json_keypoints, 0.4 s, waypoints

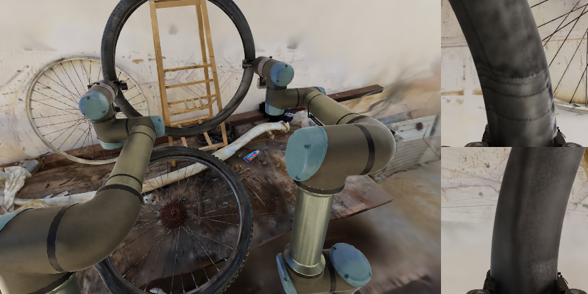R 790 -410 547, 97 -15 -17, 17 98 7, 44. L 885 197 547, 97 -15 -17, 17 98 8, 44. Camera -66 118 908, 69 -28 -67, -42 -91 -4
{"right": {"points": [673.1, -392.0, 568.1, 784.6, -441.8, 545.2, 795.2, -378.8, 549.7]}, "left": {"points": [768.5, 215.0, 567.5, 890.6, 228.5, 549.4, 880.0, 165.6, 544.0]}}

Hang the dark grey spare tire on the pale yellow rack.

{"right": {"points": [673.9, -392.0, 562.4, 788.6, -422.8, 540.8, 792.8, -397.8, 542.6]}, "left": {"points": [769.9, 214.6, 560.9, 888.8, 209.3, 541.0, 884.6, 184.3, 538.9]}}
